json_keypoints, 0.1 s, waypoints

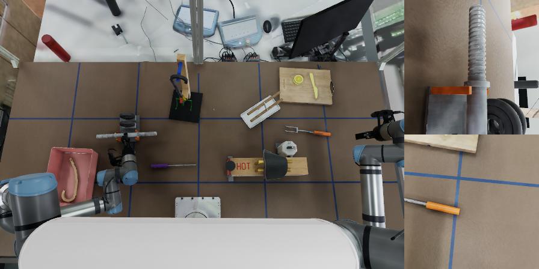R 414 -853 268, 10 -6 -99, 8 -99 7, 87. L 466 419 68, 82 27 -50, 50 5 86, 44. Camera 146 -32 1460, 23 0 -97, -1 -100 0
{"right": {"points": [401.4, -846.0, 387.6, 409.5, -800.0, 264.7, 417.6, -906.7, 272.1]}, "left": {"points": [366.7, 386.6, 127.3, 481.7, 421.0, 95.6, 449.6, 417.6, 40.1]}}

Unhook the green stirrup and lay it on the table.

{"left": {"points": [333.6, 369.1, 142.1, 448.8, 403.7, 111.3, 417.2, 400.9, 56.0]}}
